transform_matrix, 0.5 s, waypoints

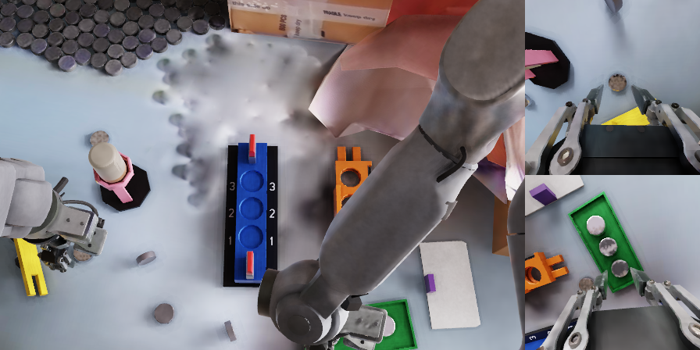R 169 -79 35, -7 -17 -98, -91 42 -1, 45. L 395 319 28, 0 1 -100, -90 43 0, 52. Camera 118 44 1002, 34 -7 -94, -20 -98 0
right matrix: -0.414 -0.907 -0.074 0.169 -0.891 0.421 -0.172 -0.079 0.187 -0.005 -0.982 0.035; gripper: 0.045
left matrix: -0.427 -0.904 0.004 0.395 -0.904 0.427 0.008 0.319 -0.009 0.000 -1.000 0.028; gripper: 0.052

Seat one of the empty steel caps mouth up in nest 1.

right matrix: -0.415 -0.907 -0.078 0.169 -0.892 0.422 -0.164 -0.073 0.181 0.001 -0.983 0.056; gripper: 0.046
left matrix: -0.425 -0.905 0.003 0.394 -0.905 0.425 0.002 0.317 -0.003 -0.002 -1.000 0.014; gripper: 0.053
